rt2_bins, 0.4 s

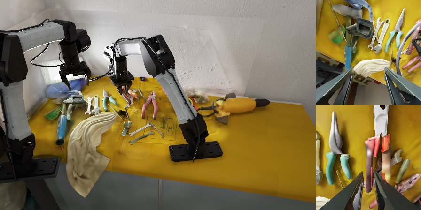R 395 -39 44, 10 3 -99, 42 -91 1, 27. L 292 140 164, -1 0 -100, 34 -94 -1, 70. Camera -552 -95 696, 78 -10 -62, -13 -99 0

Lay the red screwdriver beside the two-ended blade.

0 120 89 136 114 119 106 204 128 128 128 128 128 128 70
